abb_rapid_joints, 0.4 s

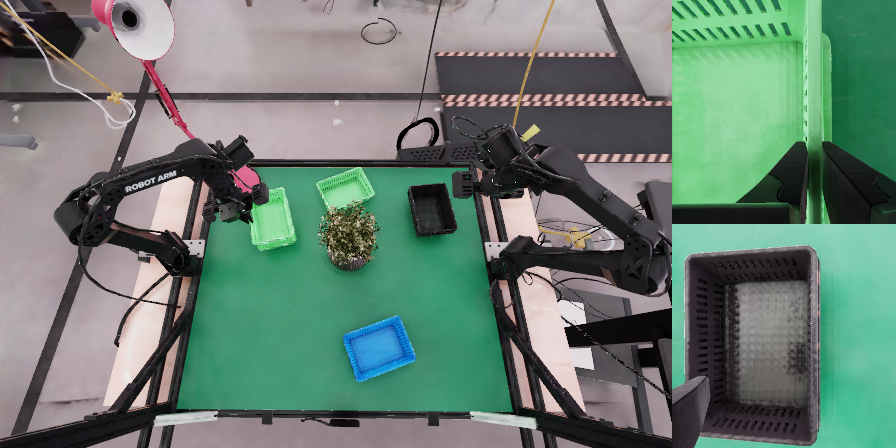R joints -47 57 58 -68 3 38, 160 -325 190, 31 23 -92, 10 -97 -21, 78. L joints 47 79 54 -66 23 124, 108 261 121, -28 -29 -92, -25 94 -22, 5. Camera -251 7 922, 40 2 -92, 1 -100 -1
T_ROB_R: MoveAbsJ [-47.4,56.6,57.7,-68.4,2.5,38.2], vmax, fine, tool0;
T_ROB_R: g_MoveTo 77.9;
T_ROB_L: MoveAbsJ [46.8,79.1,53.9,-65.5,22.6,124.0], vmax, fine, tool0;
T_ROB_L: g_MoveTo 5.3;

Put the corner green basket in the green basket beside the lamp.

T_ROB_R: g_MoveTo 78.6;
T_ROB_L: MoveAbsJ [48.2,81.5,49.3,-59.0,22.6,125.3], vmax, fine, tool0;
T_ROB_L: g_MoveTo 0.0;
